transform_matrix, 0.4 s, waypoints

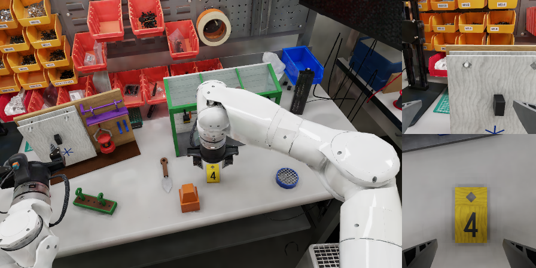R 508 -44 69, 16 -1 -99, -7 -100 0, 59. L 505 438 211, 93 33 -16, 33 -94 0, 82. Camera -8 10 774, 69 -3 -73, -8 -100 -3
right matrix: 0.986 -0.065 0.155 0.508 -0.065 -0.998 -0.006 -0.044 0.155 -0.005 -0.988 0.069; gripper: 0.059
left matrix: 0.148 0.334 0.931 0.505 0.054 -0.943 0.329 0.438 0.988 0.002 -0.157 0.211; gripper: 0.082

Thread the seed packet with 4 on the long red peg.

right matrix: 0.986 -0.067 0.155 0.514 -0.067 -0.998 -0.006 -0.046 0.155 -0.004 -0.988 0.014; gripper: 0.060
left matrix: 0.148 0.334 0.931 0.505 0.055 -0.943 0.329 0.439 0.987 0.003 -0.158 0.211; gripper: 0.083
